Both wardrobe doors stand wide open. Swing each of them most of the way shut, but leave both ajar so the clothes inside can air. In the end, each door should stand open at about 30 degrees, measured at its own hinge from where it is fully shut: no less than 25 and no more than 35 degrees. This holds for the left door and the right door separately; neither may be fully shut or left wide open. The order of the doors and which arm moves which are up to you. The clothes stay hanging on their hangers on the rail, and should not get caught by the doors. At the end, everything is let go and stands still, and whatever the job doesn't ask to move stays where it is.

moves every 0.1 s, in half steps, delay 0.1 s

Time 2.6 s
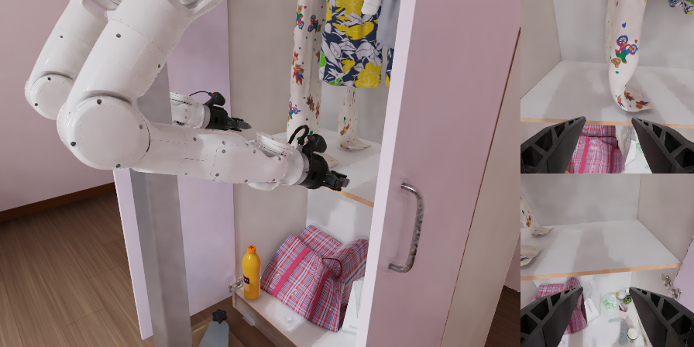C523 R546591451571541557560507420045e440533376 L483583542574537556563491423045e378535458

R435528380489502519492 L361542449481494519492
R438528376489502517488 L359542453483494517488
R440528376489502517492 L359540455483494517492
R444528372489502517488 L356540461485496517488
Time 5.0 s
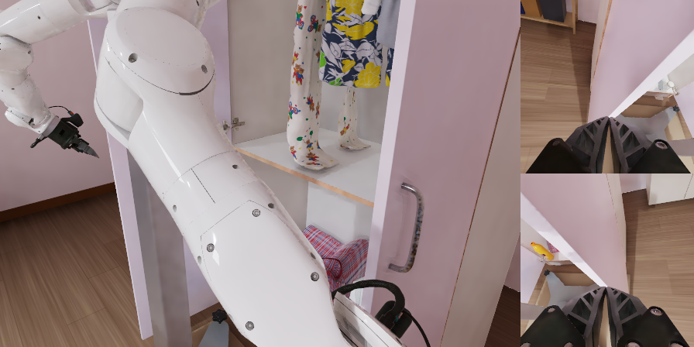C523 R538610339536571561569524432000e474514344 L359610550565571527559476423000e349511482

R504500500 L502500506
hold
hold
R510500505 L507500508
R517502511 L513500515
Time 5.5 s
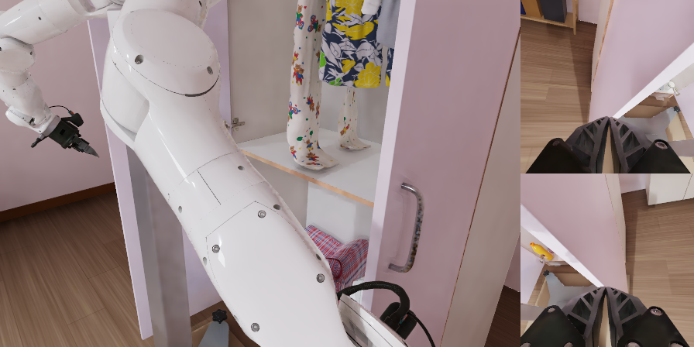C523 R539610339536571561569524432000e476515345 L359610551565571527559476423000e349512484

R536502526500494500500 L532502530502508496500
R548504539502488498500 L545502541502514494500
R551502549504484496500 L557502542504518494500
R541504555504484498500 L562500534504522494500
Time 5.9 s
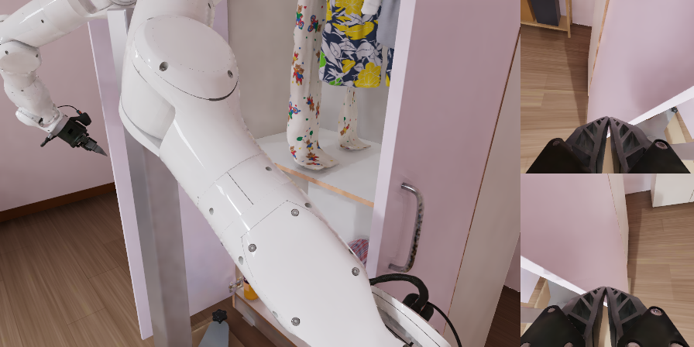C523 R547611346532569564573525437000e480516346 L367611557569569523552475418000e350514489

R519502553502486498500 L557500512502518494500
R501500552502490498500 L550500499502512496500
R475502545 L542502477500506498500
R464500538 L536500464500504498500
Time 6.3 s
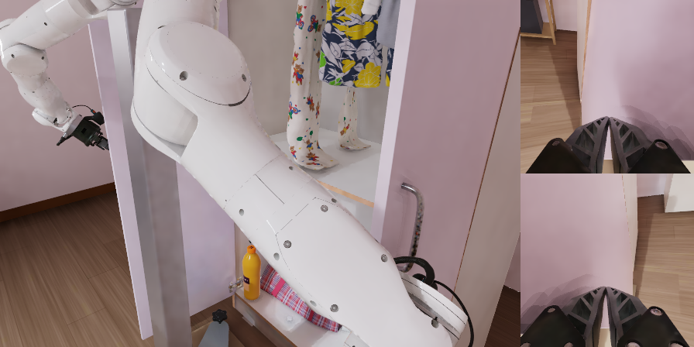C523 R549611355529568567578524442000e481517347 L376611558572567518544476413000e351515491

R453500539504498500500 L533502450500502496500
R445498549506496498500 L538502442500504496500
R438500560506494496500 L548502433502506494500
R438500566504494494500 L554500431506506494500
